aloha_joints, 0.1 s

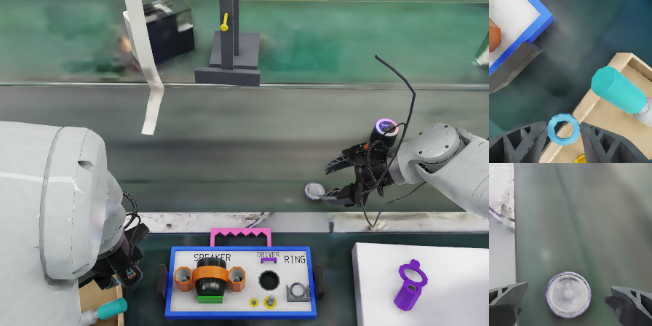R joints 6 -41 -38 -68 72 -9 50, 519 -182 53, 19 73 -66, 97 -23 2, 66. L joints 117 99 -81 -127 -46 -27 -10, 298 224 82, 0 0 -100, -71 71 1, 24. Camera 0 11 855, 58 -1 -81, 0 -100 1
[2.038, 1.731, -1.415, -2.216, -0.807, -0.472, -0.172, 0.31, 0.098, -0.724, -0.660, -1.190, 1.251, -0.151, 0.877, 0.84]

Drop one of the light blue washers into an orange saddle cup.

[1.977, 1.784, -1.617, -2.206, -1.018, -0.409, -0.320, 0.00, 0.186, -0.768, -0.660, -1.249, 1.151, 0.038, 0.857, 0.84]
